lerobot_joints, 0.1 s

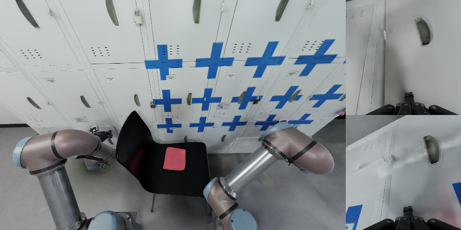R joints 31 -40 91 -186 -64 -23, 630 -870 51, 70 -33 -63, 42 91 0, 0. L joints 105 -51 122 -214 -107 21, 623 524 64, 82 -9 -56, 18 98 10, 0. Camera -51 -15 982, 68 1 -73, -1 -100 -2
{"right_j1.pos": 30.8, "right_j2.pos": -40.3, "right_j3.pos": 91.2, "right_j4.pos": -186.1, "right_j5.pos": -64.3, "right_j6.pos": -22.9, "right_grip.pos": 0, "left_j1.pos": 105.2, "left_j2.pos": -50.7, "left_j3.pos": 121.8, "left_j4.pos": -214.5, "left_j5.pos": -107.3, "left_j6.pos": 20.6, "left_grip.pos": 0}

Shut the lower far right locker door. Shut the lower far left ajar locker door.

{"right_j1.pos": 30.9, "right_j2.pos": -40.3, "right_j3.pos": 91.2, "right_j4.pos": -186.2, "right_j5.pos": -64.2, "right_j6.pos": -22.8, "right_grip.pos": 0, "left_j1.pos": 105.0, "left_j2.pos": -50.5, "left_j3.pos": 121.2, "left_j4.pos": -214.4, "left_j5.pos": -107.3, "left_j6.pos": 20.6, "left_grip.pos": 0}
